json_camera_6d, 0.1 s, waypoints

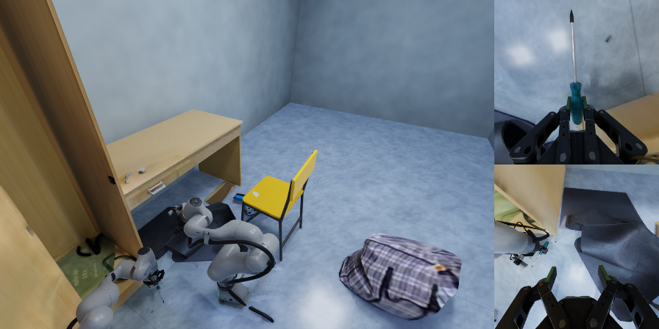R -434 424 1549, -43 63 65, 40 -51 76, 90. L -603 794 1581, 2 84 55, -83 31 -46, 28. Camera 1590, 0 -84 -55
{"right": {"position": [-0.434, 0.424, 1.549], "rotation": [-0.808, -0.588, 0.035, 0.402, -0.507, 0.762], "gripper": 0.090}, "left": {"position": [-0.603, 0.794, 1.581], "rotation": [0.554, 0.447, -0.702, -0.833, 0.313, -0.457], "gripper": 0.028}}

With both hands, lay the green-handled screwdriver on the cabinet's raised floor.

{"right": {"position": [-0.435, 0.426, 1.548], "rotation": [-0.808, -0.588, 0.035, 0.402, -0.507, 0.762], "gripper": 0.090}, "left": {"position": [-0.605, 0.793, 1.521], "rotation": [0.866, 0.272, -0.420, -0.501, 0.476, -0.723], "gripper": 0.000}}
